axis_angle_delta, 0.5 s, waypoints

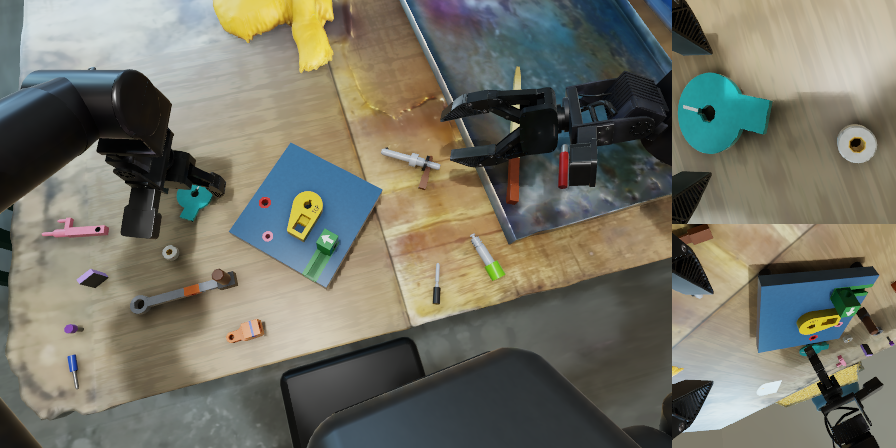R 448 -225 169, 33 82 -47, 49 28 82, 77. L 535 245 11, 13 -1 -99, 33 94 4, 99. Camera 170 38 709, 31 -8 -95, -25 -97 0

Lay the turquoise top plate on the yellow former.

right position: 0.0 0.0 0.0; gripper: 7.7
left position: 0.0 0.0 0.0; rotation: 0.83 -0.51 -0.23 0.1; gripper: 3.6
